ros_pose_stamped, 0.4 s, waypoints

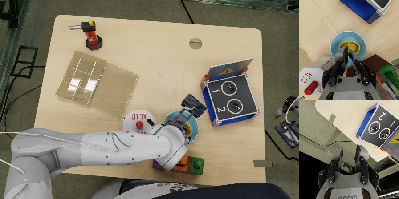R 357 -328 171, -8 23 -97, 75 66 10, 36. L 328 -38 67, 40 -26 -88, -59 -81 -3, 3. Camera 125 50 1030, 29 2 -96, 8 -100 0
right_pose: {position: {x: 0.3570, y: -0.3280, z: 0.1713}, orientation: {x: -0.403, y: -0.907, z: -0.089, w: 0.081}}
right_gripper: {position: 0.0357}
left_pose: {position: {x: 0.3278, y: -0.0378, z: 0.0672}, orientation: {x: 0.920, y: -0.306, z: 0.239, w: 0.062}}
left_gripper: {position: 0.0035}

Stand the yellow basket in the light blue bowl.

right_gripper: {position: 0.0364}
left_gripper: {position: 0.0241}
